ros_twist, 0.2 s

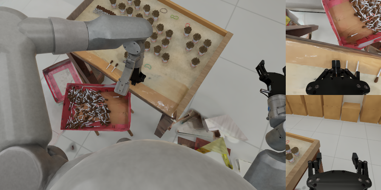R 568 -231 199, 95 15 -27, 16 -99 1, 69. L 385 209 20, -19 -1 -98, -5 100 0, 1. Camera 114 41 791, 29 13 -95, 42 -91 0

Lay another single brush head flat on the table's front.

right_twist: {linear: {x: 0.000, y: 0.000, z: 0.000}, angular: {x: 0.00, y: 0.00, z: 0.00}}
right_gripper: {position: 0.069}
left_twist: {linear: {x: 0.002, y: 0.002, z: -0.004}, angular: {x: 0.01, y: -0.04, z: -0.04}}
left_gripper: {position: 0.014}
